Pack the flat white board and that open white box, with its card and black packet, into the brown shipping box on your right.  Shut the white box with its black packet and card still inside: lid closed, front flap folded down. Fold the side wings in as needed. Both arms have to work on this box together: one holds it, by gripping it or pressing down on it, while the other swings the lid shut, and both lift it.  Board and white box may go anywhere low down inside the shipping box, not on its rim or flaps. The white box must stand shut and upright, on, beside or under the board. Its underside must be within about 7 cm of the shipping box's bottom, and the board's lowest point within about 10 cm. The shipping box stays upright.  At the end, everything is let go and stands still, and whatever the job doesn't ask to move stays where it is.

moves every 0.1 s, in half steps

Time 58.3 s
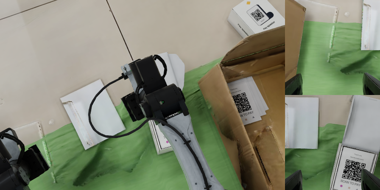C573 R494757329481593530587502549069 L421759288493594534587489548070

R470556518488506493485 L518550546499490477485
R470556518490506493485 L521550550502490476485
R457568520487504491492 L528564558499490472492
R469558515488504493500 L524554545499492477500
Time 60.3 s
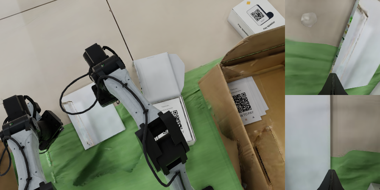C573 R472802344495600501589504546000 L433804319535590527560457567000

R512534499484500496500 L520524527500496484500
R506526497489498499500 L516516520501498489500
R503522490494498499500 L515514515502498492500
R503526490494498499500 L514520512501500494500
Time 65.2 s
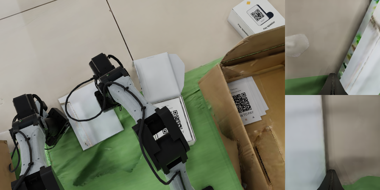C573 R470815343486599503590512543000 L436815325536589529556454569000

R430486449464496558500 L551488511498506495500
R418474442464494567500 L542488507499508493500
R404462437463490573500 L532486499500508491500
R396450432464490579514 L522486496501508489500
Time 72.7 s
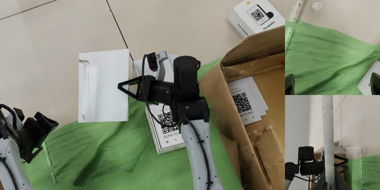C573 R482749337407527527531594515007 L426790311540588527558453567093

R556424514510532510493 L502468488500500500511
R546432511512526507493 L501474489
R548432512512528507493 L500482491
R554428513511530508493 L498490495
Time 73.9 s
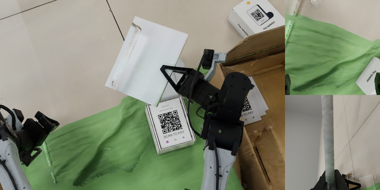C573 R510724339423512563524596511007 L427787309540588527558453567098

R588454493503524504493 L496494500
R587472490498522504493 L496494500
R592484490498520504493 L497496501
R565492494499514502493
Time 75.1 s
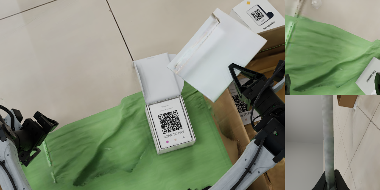C573 R550717336443511582520598501007 L426787309540588527558453567098

R564502487497514501493
R567500486497514501493
R583496486497516501493
R567502486496514503493
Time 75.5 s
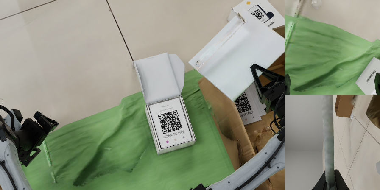C573 R562716335450511586519598498007 L426787309540588527558453567098

R562506486495512504493
R563502484495514504493
R578496485496516503493
R565502485496514503493
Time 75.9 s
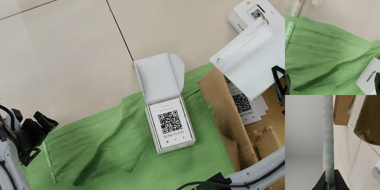C573 R574716334457512589517598495007 L426787309540588527558453567098

R564502487495514504493
R568502487494514506493
R584498484494518506493
R570502488494516506493
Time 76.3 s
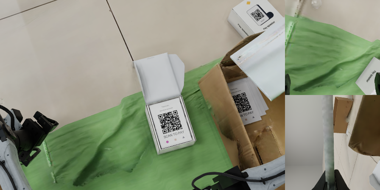C573 R586715333463512592516598493007 L426787309540588527558453567098

R568512487493516508493
R574514490491520509493
R581514489492520507493
R587532490490526506493
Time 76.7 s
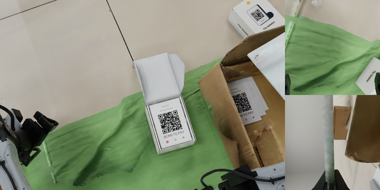C573 R595716331470512595511599491007 L426787309540588527558453567098

R590550494486528504493
R572574498481524501493
R554578497480520491493
R534556496483514486493
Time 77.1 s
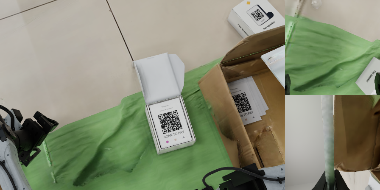C573 R604727331477518596505598483007 L426787309540588527558453567098

R518564496483512486493
R504572497483510484493
R494590499483510486493
R491588500482510483493
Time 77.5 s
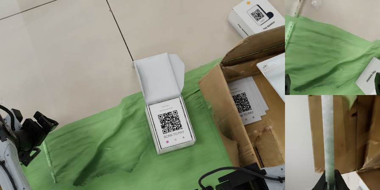C573 R604741331479525595503597475007 L426787309540588527558453567098

R488580505485508478493
R487576507485508478493
R495556504488508480493
R498558504488508480493
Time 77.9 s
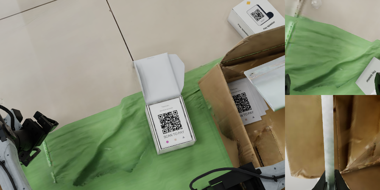C573 R600753332480532593506595469007 L426787309540588527558453567098

R498562504486508479493
R489578503484510483493
R494560503486510483493
R496560503486510483493
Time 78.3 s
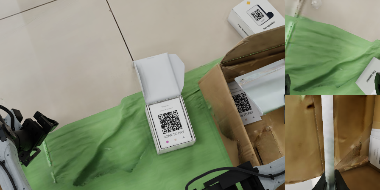C573 R596765333481538590508592463007 L426787309540588527558453567098

R501560503487510482493
R494576503487510482493
R498562504488510484493
R501560503489510483493
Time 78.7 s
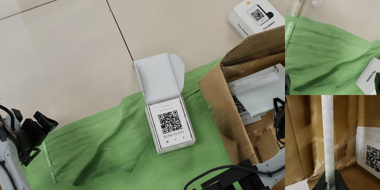C573 R592777334483544588509590457007 L426787309540588527558453567098

R506560506488510480493
R501570503487510482493
R505552503490510485493
R513546500494510485493
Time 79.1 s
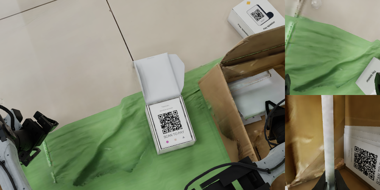C573 R590786334485549586512587453007 L426787309540588527558453567098

R521542500496510486493
R516548500497508489493
R514544499495508493493
R513540500497508494493
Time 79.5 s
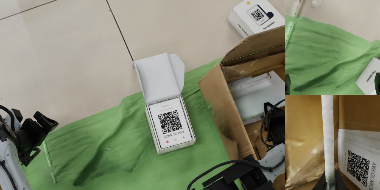C573 R590791334487549586514587453007 L426787309540588527558453567098

R512536499497506494493
R512534499497506494493
R511534497496506495493
R511534497496506495493
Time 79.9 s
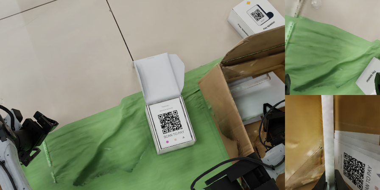C573 R590794334487549586514587453007 L426787309540588527558453567098

R511534497496506495493
R509532496496506495493
R509526496496506495493
R509520496496506495493
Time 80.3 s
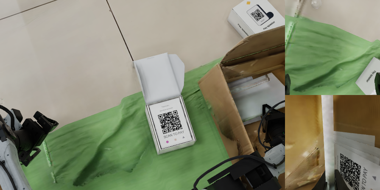C573 R591797335487549586514587453007 L426787309540588527558453567098

R509516496496506495493
R509516496496506495493
R507516495496506495493
R507518495495506497493
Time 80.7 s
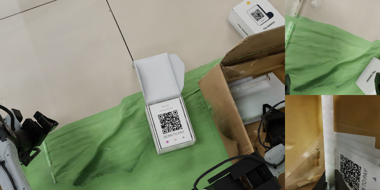C573 R591796335488549587515587453007 L426787309540588527558453567098

R507518495495506497493
R507516495495506497493
R507516495495506497493
R507518495495506497493
R507516495495506497493
R507516495495506497493
R507518495495506497493
R507518495495506497493
R507518495495506497493
R507518495495506497493
R507518495495506497493
R506514497495506497493
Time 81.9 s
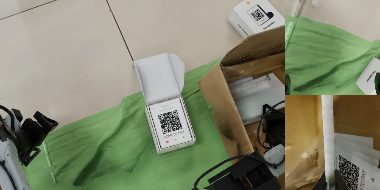C573 R591797335489549586516587453007 L426787309540588527558453567098

R506512497496506498493
R505510496496504500493
R505510496496504500493
R503510495496504500493
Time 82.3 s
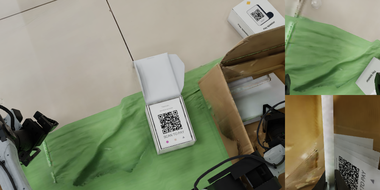C573 R591797335489549587516587453007 L426787309540588527558453567098

R503510495496504500493
R503510495496504500493
R503510495494504499493
R502508496494504499519
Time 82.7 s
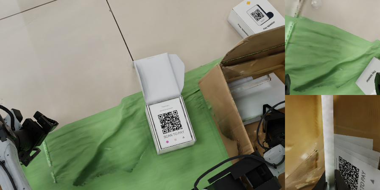C573 R591798335490549587516587453009 L426787309540588527558453567098

R501506498491502500519
R500502500491502500534
R496496503493500501520
R499494502494500499526
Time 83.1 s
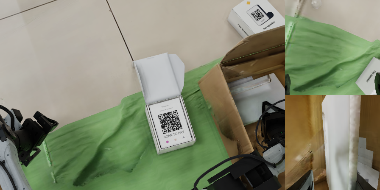C573 R591800334491553584515585449047 L426787309540588527558453567098

R504494500495500497516
R509508491492500493509
R511524483487498491500
R515530472485498490500
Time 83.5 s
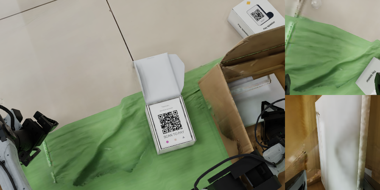C573 R591802333492557582516582445059 L426787309540588527558453567098

R518536462483498493500
R521522452488498493500
R525510445489498494500
R512468461493494492500
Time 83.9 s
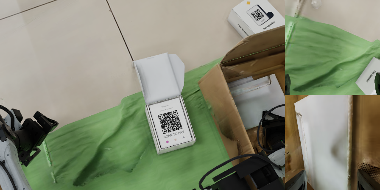C573 R594807326493563578517577439059 L426787309540588527558453567098

R497434480495488488500
R487420495497486489500
R473406504498482483500
R459406509497478480500
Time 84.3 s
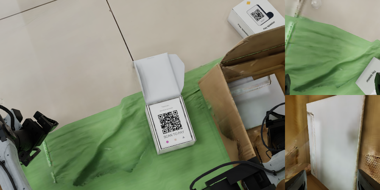C573 R593798325493564576525575439059 L426787309540588527558453567098

R444408511495472479500
R459430505497480485500
R461430504497480485505
R455428503495478484505
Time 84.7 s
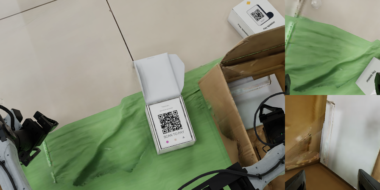C573 R587788327490566574538571441062 L426787309540588527558453567098

R446414507495474479500
R460424506499480481500
R460424503499480481500
R456428501496478482500
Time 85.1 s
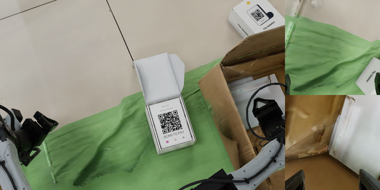C573 R581779329488568572550567445064 L426787309540588527558453567098

R447416505495474479500
R458426502499480481500
R451430498497480480500
R442434498495478479500
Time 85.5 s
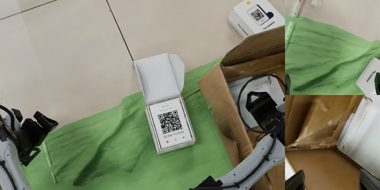C573 R575770331487571569562561450064 L426787309540588527558453567098

R437432502495476479500
R429430505498472474506
R424436502496472473506
R428448499497474476500
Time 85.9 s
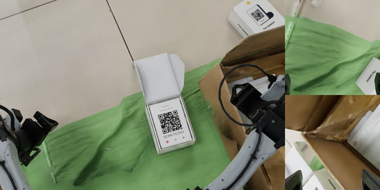C573 R563762335484574566576552460069 L426787309540588527558453567098

R424458498497476476500
R422468497497476476500
R421474498497476476500
R422482501498476474505
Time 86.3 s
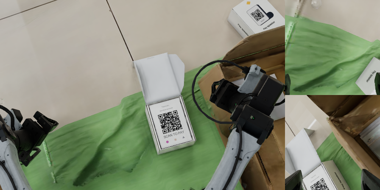C573 R550759337482577562586542472070 L426787309540588527558453567098

R426490503498478474505
R425496505500480475500
R431506515500478475500
R438512526501478473500
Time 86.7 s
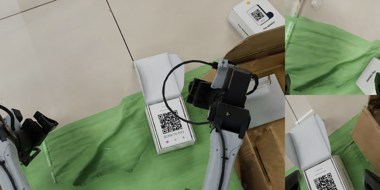C573 R535760338482580557594531487073 L426787309540588527558453567098

R456508531502482476500
R465518545502482476500
R472526555500478475500
R477520556502478479500
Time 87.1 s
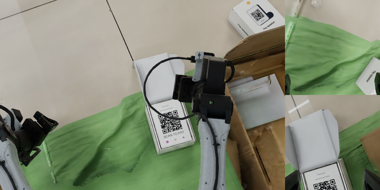C573 R527767344483584551598521499073 L426787309540588527558453567098

R483516566505476478506
R489508571508474477506
R489504576510474478500
R494498558509480484500
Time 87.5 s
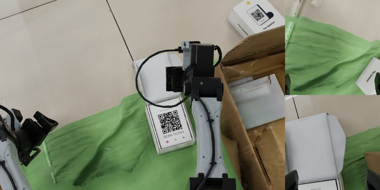C573 R524773353484587547599512511079 L426787309540588528558453567098

R495496547508482486500
R498490542509484487500
R495492543508484489500
R493494537507486490500
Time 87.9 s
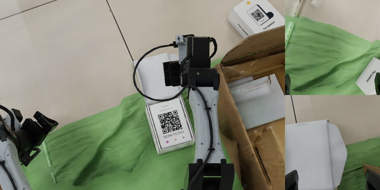C573 R523776359485588546598507518079 L426787309540588528558453567098

R495492534507488492500
R495488529507490492500
R495486529507490492500
R495488527506490494500
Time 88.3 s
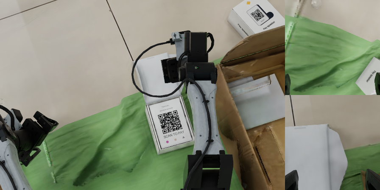C573 R522778362486588545597504523079 L426787309540588528558453567098

R496490525506490494500
R498490521506492494500
R498486517506494497500
R497482514506496497500
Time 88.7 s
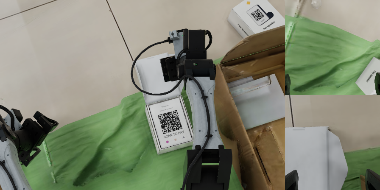C573 R522779363486589544597502526079 L426787309540588528558453567098

R498480512507498499500
R498480512507498499500
R499480511505498498500
R499482511
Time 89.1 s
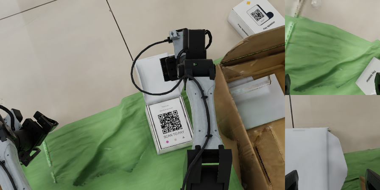C573 R522779364486588545597502526079 L426787309540588528558453567098

R500482509
R500482509
R498484508
R498484508
R499484506
R498484508
R499484506
R499484506
R499484506
R498484508
R499484506
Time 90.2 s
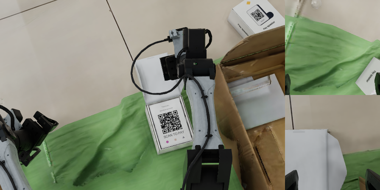C573 R522778364486588545596501526079 L426787309540588528558453567098

R499486506
R498490504
R498490504
R498490504
R498490504
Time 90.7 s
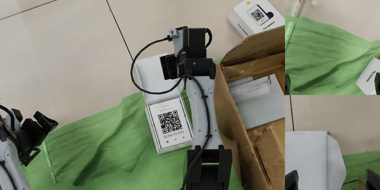C573 R522777365486588546596501527079 L426787309540588528558453567098

R499492502
hold
R500502496
R500502496
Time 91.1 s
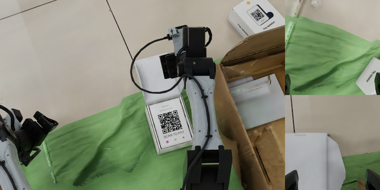C573 R522776365486587547596501527079 L426787309540588528558453567098

hold
hold
R501530498500500500491
R500558500500500500491
R500584500500500500482
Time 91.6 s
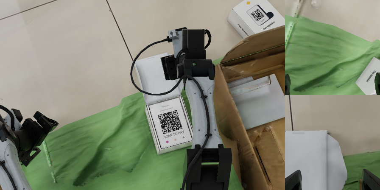C573 R522781364486588545596501527068 L426787309540588528558453567098

R499592502502500501487
R495560509506500501473
R491530513508500502480
R488504514509500500470
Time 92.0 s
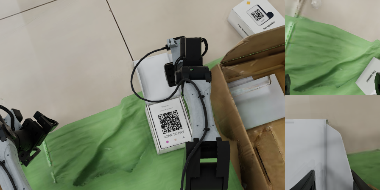C573 R521791364487589544596501527035 L426787309540588528558453567098

R486500509506502501480
R486502501504502502470
R488504498502502501480
R492504498502504501493
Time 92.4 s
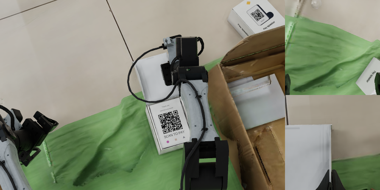C573 R519790365487588546596500528002 L426787309540588528558453567098

R496504498
R487502500
R474500502
R455498508
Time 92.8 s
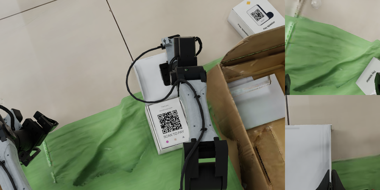C573 R518790365488588546596499529002 L426787309540588528558453567098

R443494513501506503499
R431494517500510504499
R430494521502512505499
R424494523502514505499
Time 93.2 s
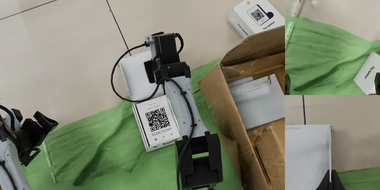C573 R506790367487588546595498530002 L426787309540588528558453567098

R421494523502516505499
R443494521502516505499
R443494521502516505499
R442494523500518504499
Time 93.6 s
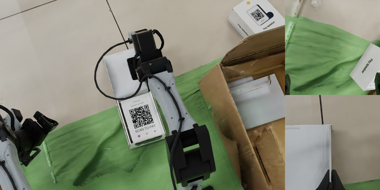C573 R494790370488588546596499528002 L426787309540588528558453567098

R450492521501516503499
R439494520500514504499
R438494519500516504499
R452494517501514503499
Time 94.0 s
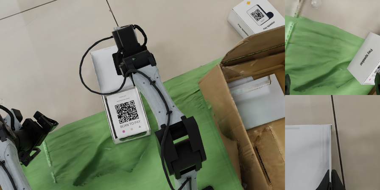C573 R484790373489588546596499526002 L426787309540588528558453567098

R445496518503514504499
R444498515500514504499
R438498521501514503499
R435500519500514504499
